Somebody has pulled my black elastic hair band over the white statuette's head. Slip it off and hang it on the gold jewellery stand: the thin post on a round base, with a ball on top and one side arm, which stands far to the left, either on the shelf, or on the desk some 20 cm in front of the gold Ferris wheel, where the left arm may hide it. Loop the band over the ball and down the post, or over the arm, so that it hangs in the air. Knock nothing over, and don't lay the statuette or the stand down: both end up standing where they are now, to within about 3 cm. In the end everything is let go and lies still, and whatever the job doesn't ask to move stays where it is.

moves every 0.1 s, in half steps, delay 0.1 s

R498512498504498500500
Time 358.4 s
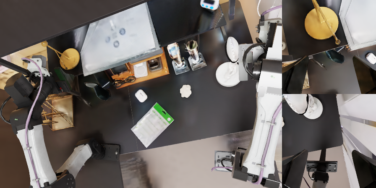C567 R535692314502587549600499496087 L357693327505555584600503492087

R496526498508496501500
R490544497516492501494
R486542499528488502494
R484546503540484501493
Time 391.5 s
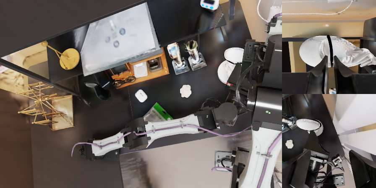C567 R535675313514569571598501480076 L521717327548499588498600503011

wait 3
L500498500
hold
L500496500
L502494502
L500492502
L500492504
L500490502
L500490502
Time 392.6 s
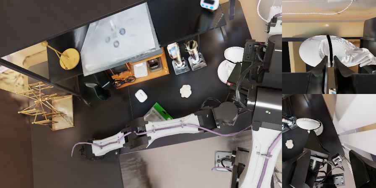C567 R535675313514569571598501480076 L521718328547499588498600503011

L500490502
L500490502
L500490500
L500490500
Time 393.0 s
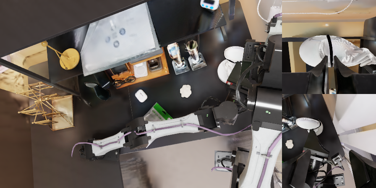C567 R535675313514569571598501480076 L521717329547499588497600502011

L500492498
L500492498
L500492498
L500492498
L500492498
L500492498
L500492498
L500492498
L500492498
L500492498
L500492498
L500492498
L500492498
L500494498
L500494498
L500494500
L500494500
L500494500
L500494500
L500494498
L500494500
L502498498
L504500498
L506502496
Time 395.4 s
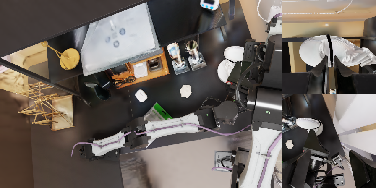C567 R535675313514569571598501480076 L521717329547499588497600502011

L508504493
L510508495
L510512497
L510520499
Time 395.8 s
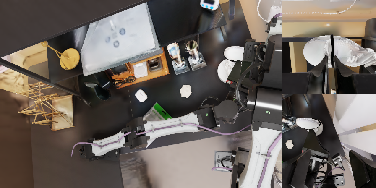C567 R535675313514569571598501480076 L521715329547499588499600502011

L512528499
L510528499
L508528499
L508528499
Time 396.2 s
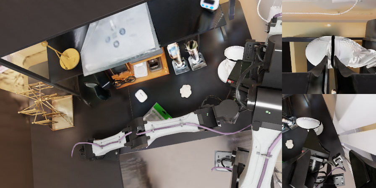C567 R535675313514569571598501480076 L521714329547498588499600502011

L508528499
L508528499
L506528498
L504526498
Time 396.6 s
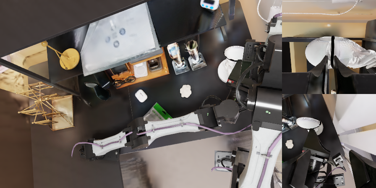C567 R535675313514569571598501480076 L522714329547498588500600502011

L504522498
L504516498
L502514498
L502512498
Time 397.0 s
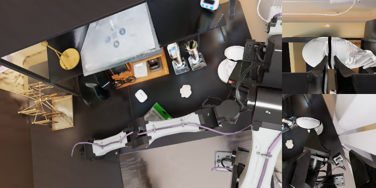C567 R535675313514569571598501480076 L522716329547498588499600502011

L502508498
L502508498
L502508498
L502508498
L500508498
L500508498
L500506498
L500502498
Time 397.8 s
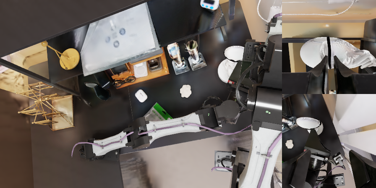C567 R535675313514569571598501480076 L522717329547498588498600503011

hold
hold
hold
hold
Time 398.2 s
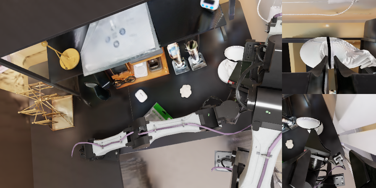C567 R535675313514569571598501480076 L522717329547498588498600503011

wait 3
L500496502
L502494504
L502494506500498500489
L505494508500498500489
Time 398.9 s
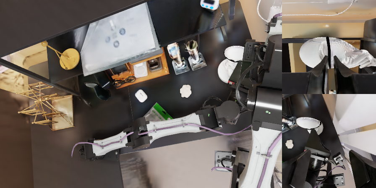C567 R535675313514569571598501480076 L522718329547499588497600503008

L503494508
L500492506
L498494506
L498492506
